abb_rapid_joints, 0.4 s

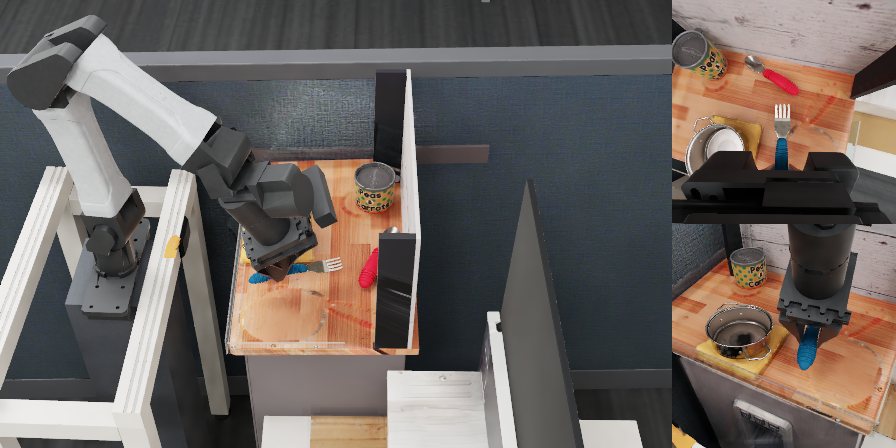R joints -16 79 45 -35 -17 -26, 256 -38 50, 41 19 -89, 25 -96 -9, 20. Camera 391 -950 1093, -3 70 -72, 100 4 -1
MoveAbsJ [-15.5,79.1,45.1,-35.0,-17.2,-25.7], vmax, fine, tool0;
g_MoveTo 20.1;

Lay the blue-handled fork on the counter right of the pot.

MoveAbsJ [-16.0,82.5,41.6,-30.6,-17.2,-26.8], vmax, fine, tool0;
g_MoveTo 15.5;
